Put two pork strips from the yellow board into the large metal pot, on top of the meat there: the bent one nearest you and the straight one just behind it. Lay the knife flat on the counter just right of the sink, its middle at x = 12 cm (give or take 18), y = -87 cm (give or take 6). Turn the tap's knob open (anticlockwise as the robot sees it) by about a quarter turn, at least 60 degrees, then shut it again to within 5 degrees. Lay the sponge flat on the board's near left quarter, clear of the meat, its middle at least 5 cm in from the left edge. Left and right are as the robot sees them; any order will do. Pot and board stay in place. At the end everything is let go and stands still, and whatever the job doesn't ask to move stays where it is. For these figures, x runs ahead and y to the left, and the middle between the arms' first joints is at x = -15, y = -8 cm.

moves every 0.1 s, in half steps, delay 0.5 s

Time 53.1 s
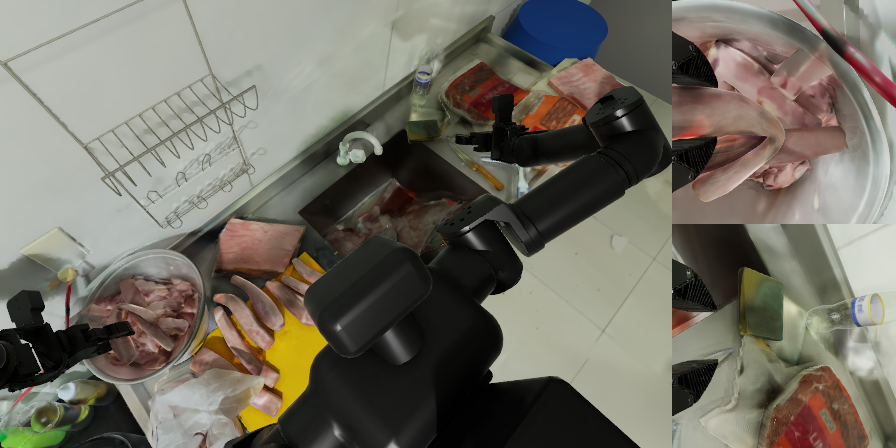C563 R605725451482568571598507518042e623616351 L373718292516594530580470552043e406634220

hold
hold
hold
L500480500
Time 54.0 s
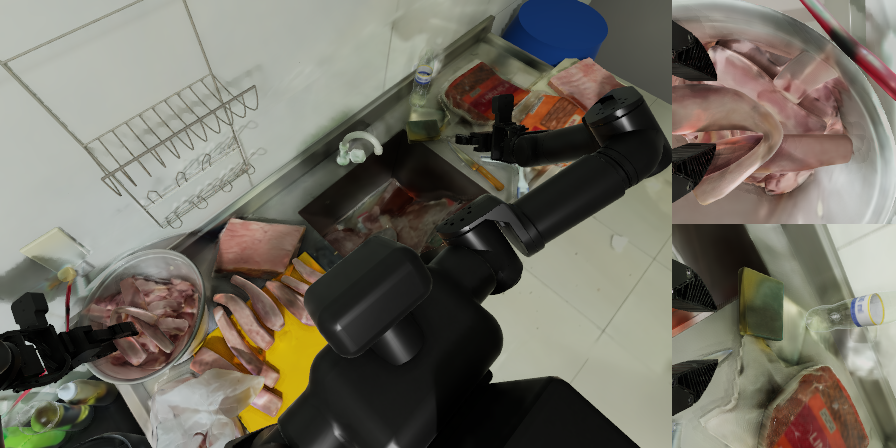C563 R605725451482568571598507518042e623616351 L374719291516594529580471552056e407634220

L534432485529500519500
L538434492529502519500
L539436491529502519500
L538434490529502519500
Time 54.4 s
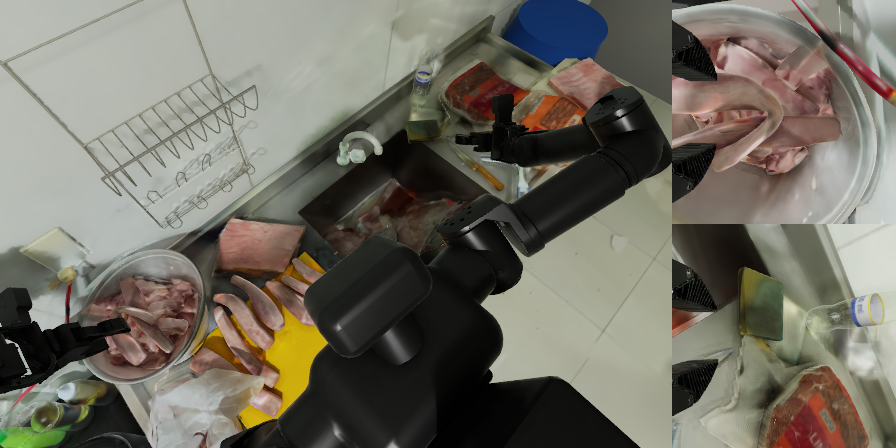C563 R605725451482568571598507518042e623616351 L376704291512593533581471551056e409631213

L523458494517500514500
L507482501506500506500
L501496501
hold
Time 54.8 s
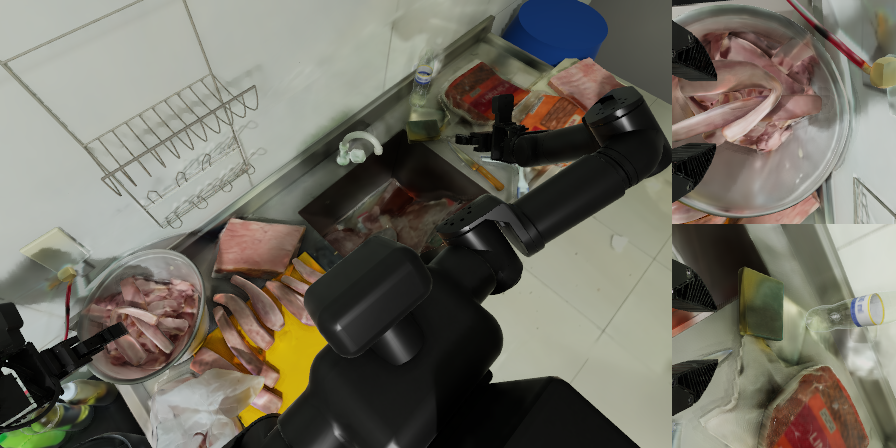C563 R605725451482568571598507518042e623616351 L383692288500586551585473546056e416636196

hold
hold
hold
hold
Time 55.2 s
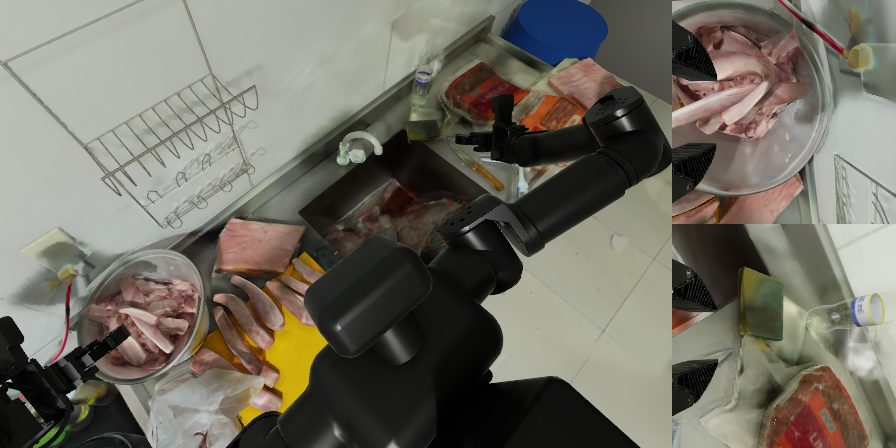C563 R605725451482568571598507518042e623616352 L386687287496582557586474544056e421641188

hold
R499500507e500504503
R499504527501504499500e500516511
R494508555507510496500e498534523
R489510581510516496500e493552535
R480508598511520497500e488566544
R478504612513526496500e480576550
R471504614513532498500e471584553
R466504607510536501500e460590556
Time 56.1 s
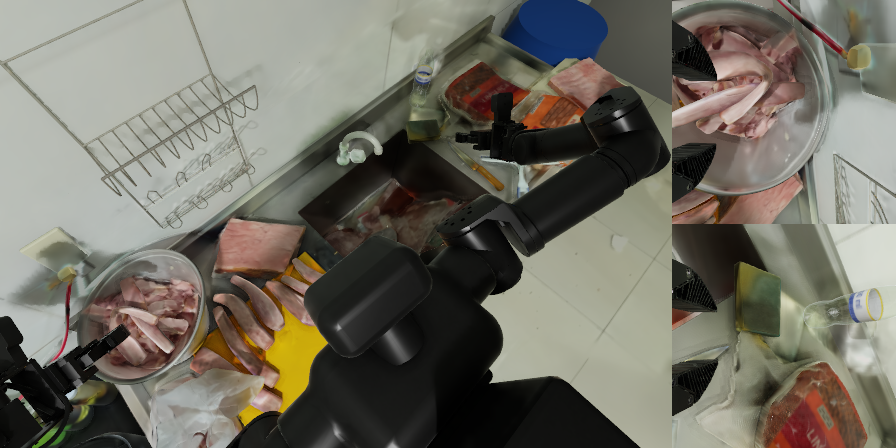C563 R606726456486567573599504514042e622620354 L386686287496582557586474544056e421641188

R465508594509540503500e448590553
R463510578506544506500e439588552
R456520554497544509500e430582546
R457526533493544510500e424574541
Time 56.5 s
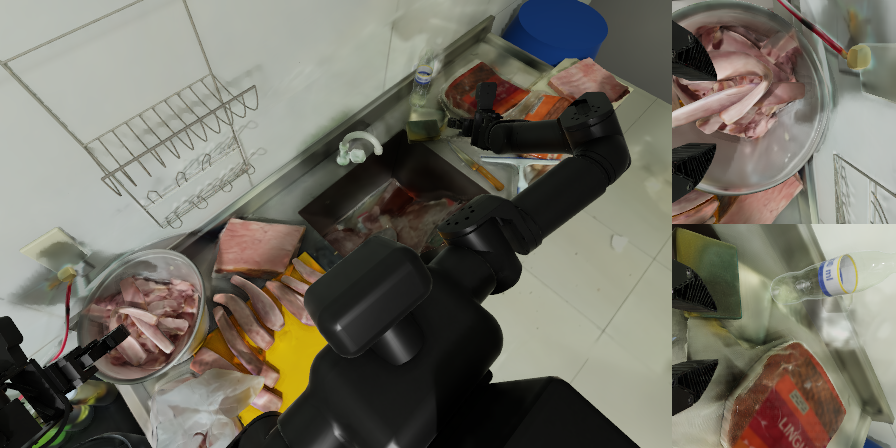C563 R603728477504562579600500495042e618633363 L386686287496582557586474544056e421641188

R456534511489542511500e424568532
R453542491485538510500e425556528
R454540481483532509500e430546521
R456536477485526507500e441536515
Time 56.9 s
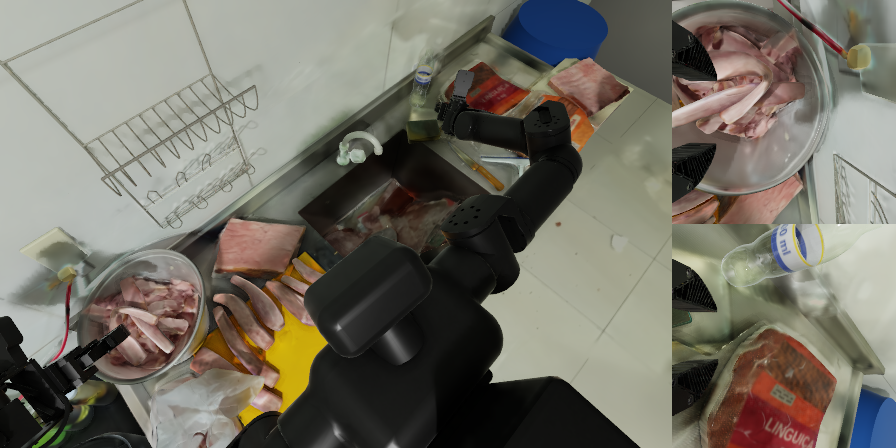C563 R597731492527560575594501465042e607650373 L386686287496582557586474544056e421641188

R466526478487520507500e455524509
R477516486493512504500e473512505
R490506496e489504503
R496502499
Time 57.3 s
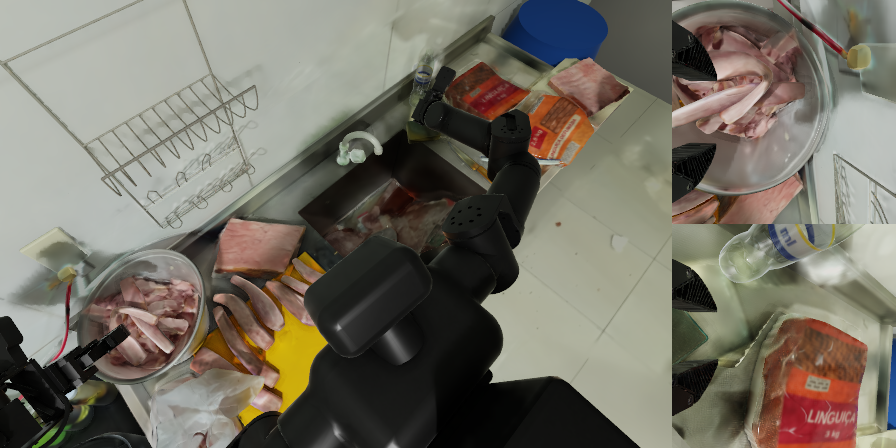C563 R590739491543569558580501440042e594662379 L386686287496582557586474544056e421641188

hold
hold
hold
R497514500
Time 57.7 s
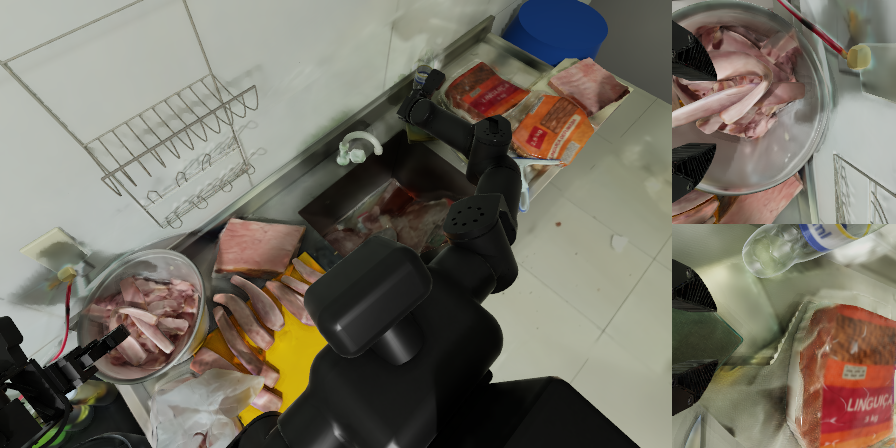C563 R585743488546573550574500433042e587666380 L386686287496582557586474544056e421641188

R497526500
R497528500499498501500
R500526500
R501530499
R499530496
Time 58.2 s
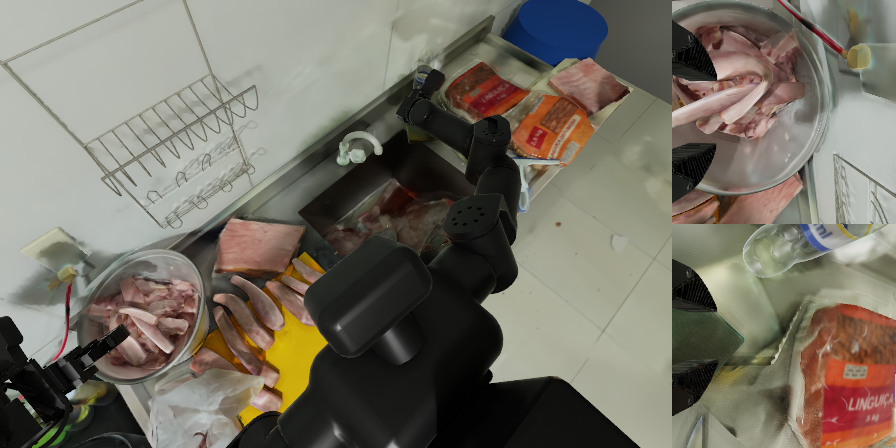C563 R585743488546574550574500433042e586666380 L386686287496582557586474544056e421641188

R500528497
R503528500
R501518499
R500510497
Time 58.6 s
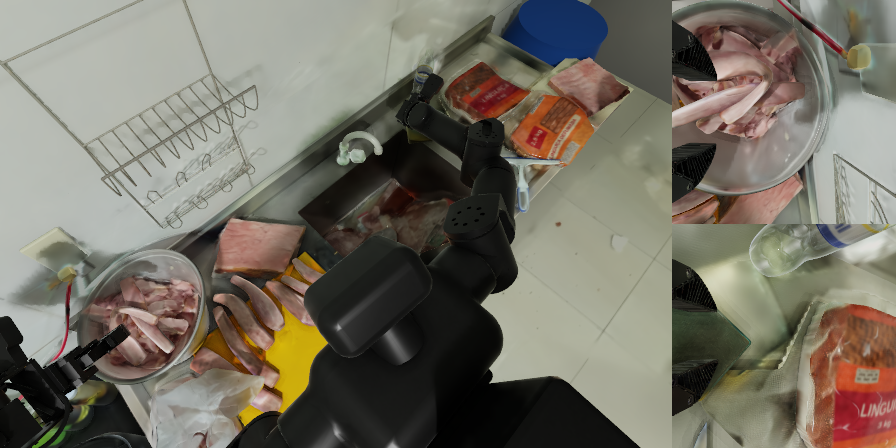C563 R584749488545574550574500433042e583668381 L386686287496582557586474544056e421641188

R498508484
R497508472
R497510475
R497510475
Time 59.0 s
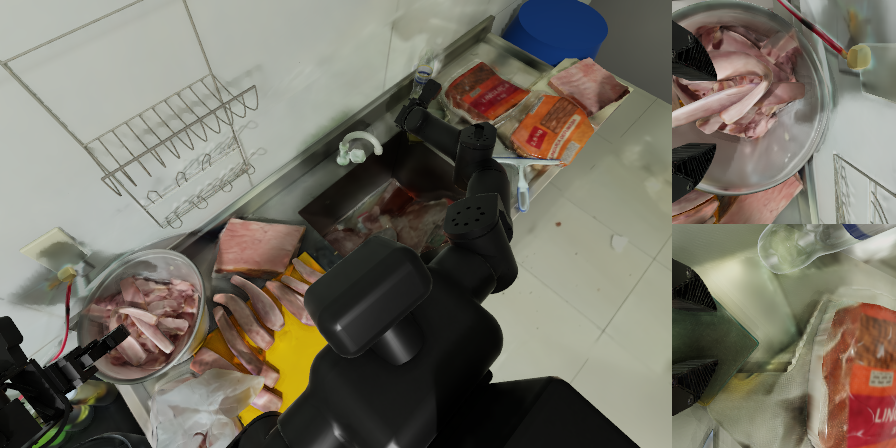C563 R584752489545574550574500433043e581670380 L386686287496582557586474544056e421641188

R497510469
R497510475
R498510476
R497508472
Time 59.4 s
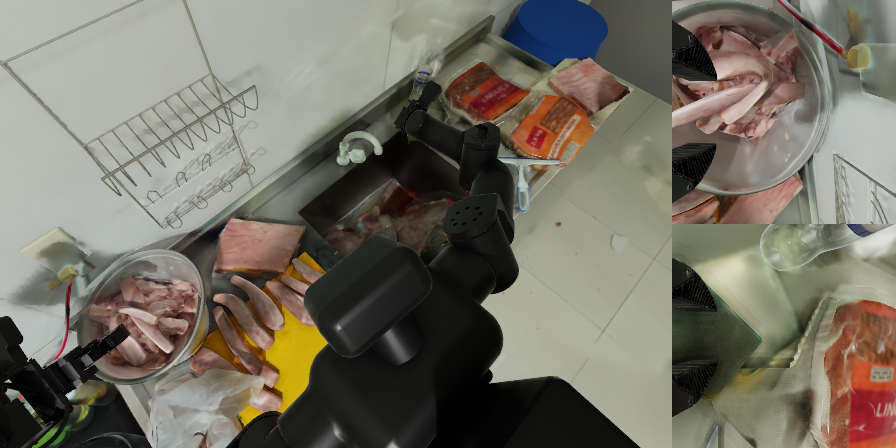C563 R584752486545574551574500433043e584670379 L386686287496582557586474544056e421641188

R498508479
R498508490
R498486493497502500540
R497466494497504503540
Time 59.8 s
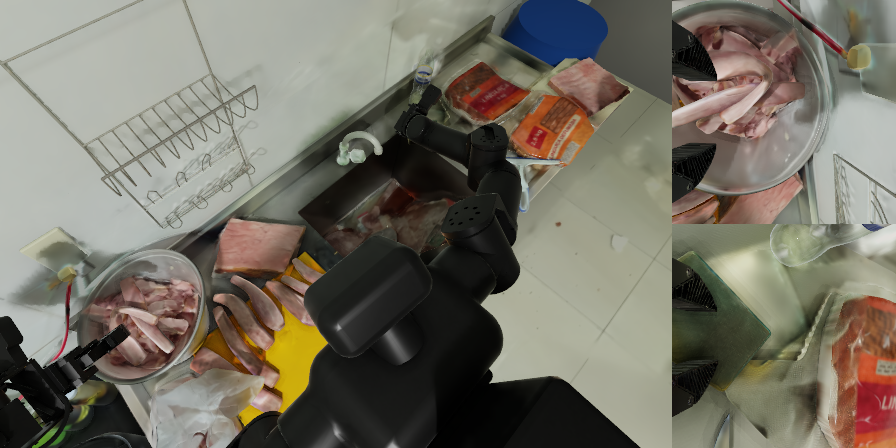C563 R584752482545574551574501433043e588669378 L386686287496582557586474544056e421641188

R489468497502514513540
R484480496503524517537
R484494496502518513525
R483498497502516513516
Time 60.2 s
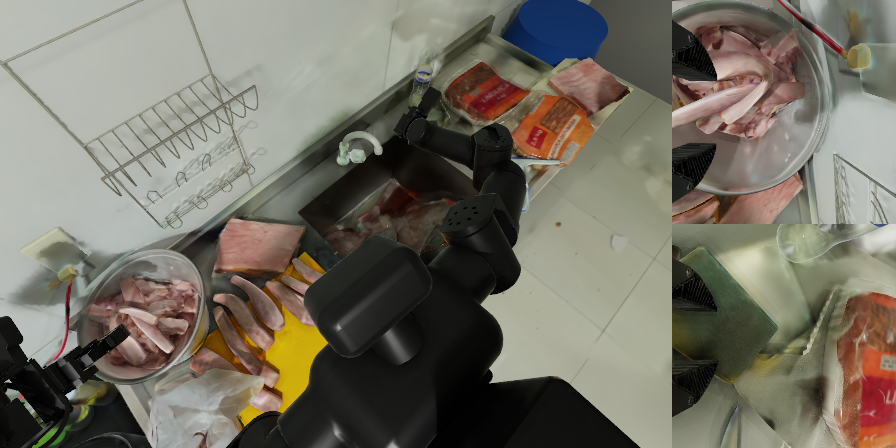C563 R584752479546574549574499433051e591668378 L386686287496582557586474544056e421641188

R489498495503520514506
R486498495502520513500
R486498495502518513500
R486498497502516513500
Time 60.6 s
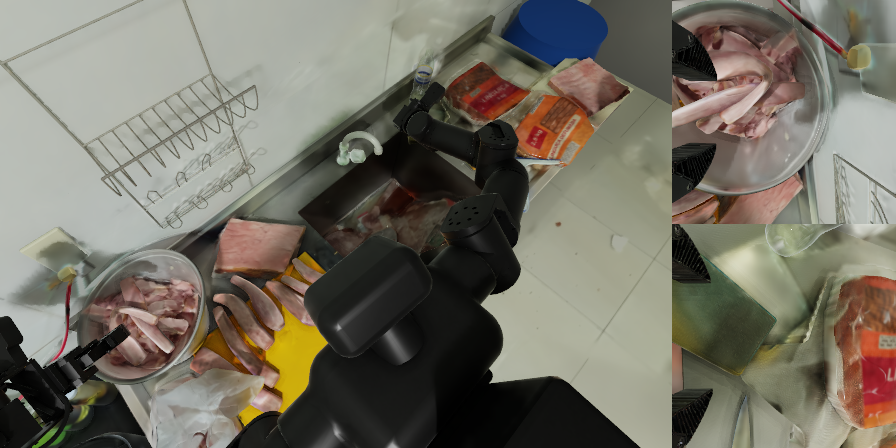C563 R581748478544578545565506425100e591667378 L386686287496582557586474544056e421641188

R489498497503516511500
R489498497502514510500
R490498496500512508500
R491498497500512508500
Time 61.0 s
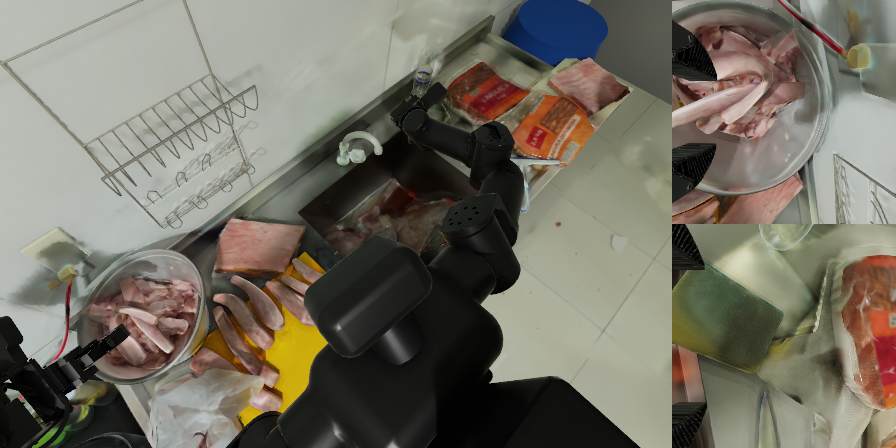C563 R579747477543581539553512416106e589669378 L386686287496582557586474544056e421641188

R490500496502512510500
R491498497502512510500
R491500497500512508500
R491502497500508506500
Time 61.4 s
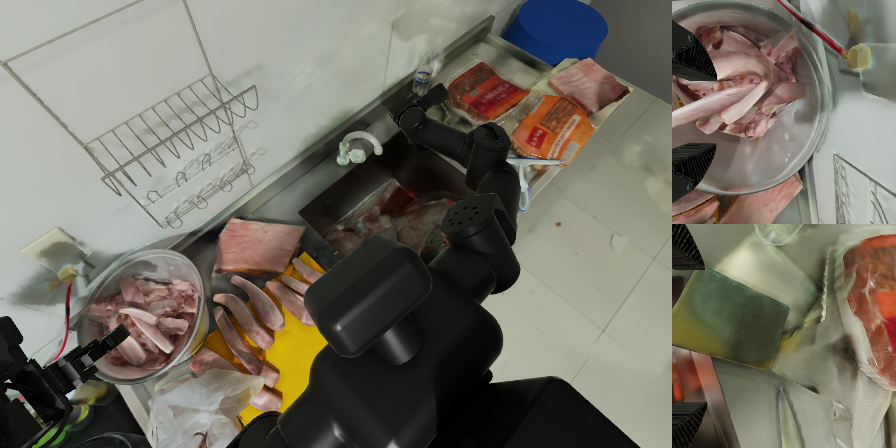C563 R578747476541584536544517412106e587669379 L386686287496582557586474544056e421641188

R491498497500508506500
R493498496502510507500
R490498499503512508500
R490500496500512508500
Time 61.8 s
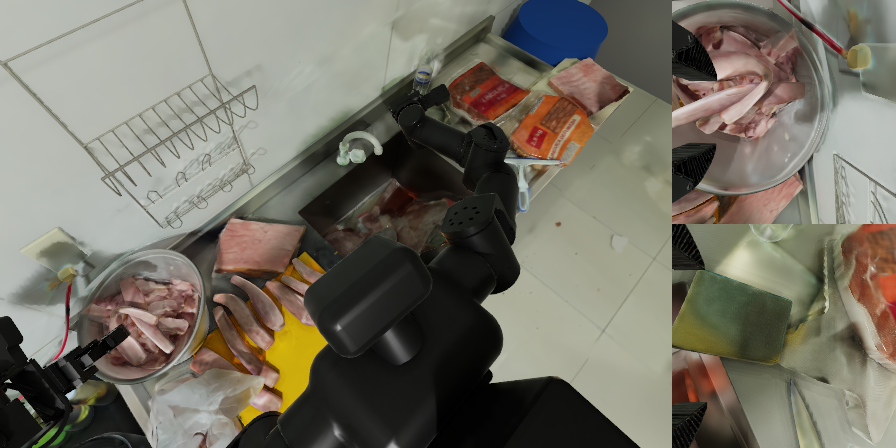C563 R576747476539586533535519408106e586670379 L386686287496582557586474544056e421641188

R490502496500512508500
R494498500502510507500
R496500499e499490504
Re500490506
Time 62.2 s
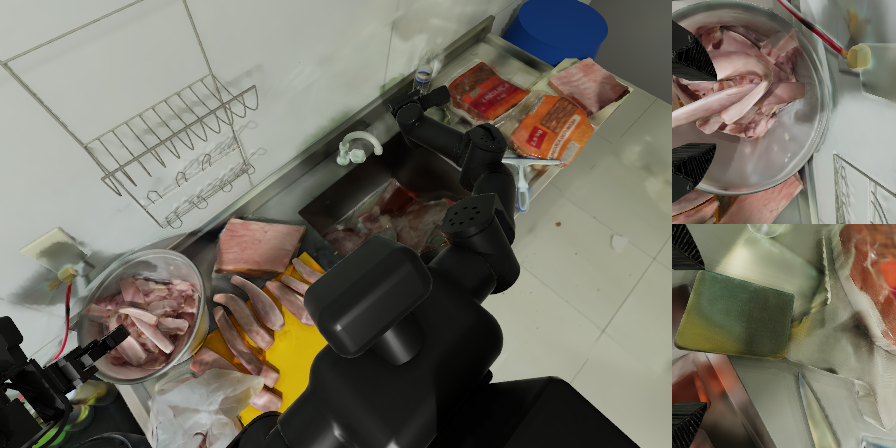C563 R575746475537587532527522406106e584670379 L386686287496582557586474544056e421641188

R501496504
R500498503
hold
hold
